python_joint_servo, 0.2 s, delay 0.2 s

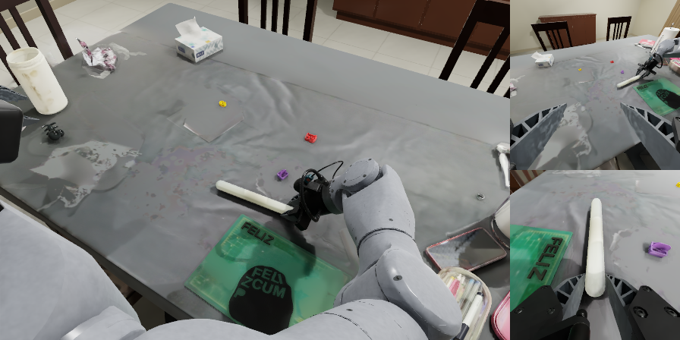R joints 141 65 -158 -43 16 -5 65, 477 -67 13, -4 67 -75, 100 6 0, 26. L joints -1 54 5 -128 -62 23 -44, 254 398 311, 75 -31 -59, -40 -92 -2, 83. Camera 26 -221 714, 58 31 -76, 48 -88 0
right.servo_j([2.459, 1.137, -2.751, -0.758, 0.275, -0.095, 1.129])
right.gripper.move(0.026)
left.servo_j([-0.013, 0.944, 0.083, -2.233, -1.083, 0.409, -0.771])
left.gripper.move(0.083)

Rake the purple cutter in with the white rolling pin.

right.servo_j([2.457, 1.140, -2.752, -0.755, 0.274, -0.096, 1.127])
right.gripper.move(0.046)
